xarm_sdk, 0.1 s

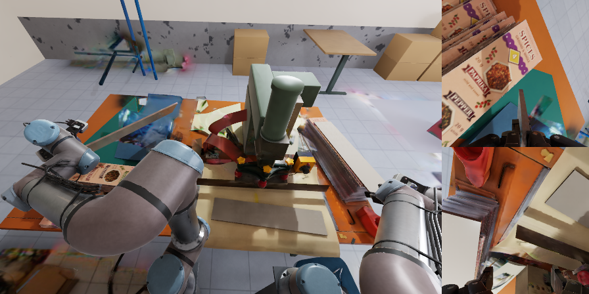R 307 -534 277, 61 24 -76, -42 91 -5, 72. L 433 698 310, 49 33 -81, 51 64 57, 8. Camera -87 72 920, 68 1 -73, 4 -100 2
right.set_servo_cartesian([307.2, -533.7, 277.0, -176.5, 40.6, -153.1])
right.set_gripper_position(700)
left.set_servo_cartesian([433.2, 697.7, 309.7, 144.7, 8.6, 135.4])
left.set_gripper_position(75)

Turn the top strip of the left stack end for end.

right.set_servo_cartesian([300.7, -553.9, 267.2, -164.4, 42.3, -145.9])
right.set_gripper_position(656)
left.set_servo_cartesian([431.4, 722.6, 306.9, 140.5, 8.7, 124.8])
left.set_gripper_position(0)
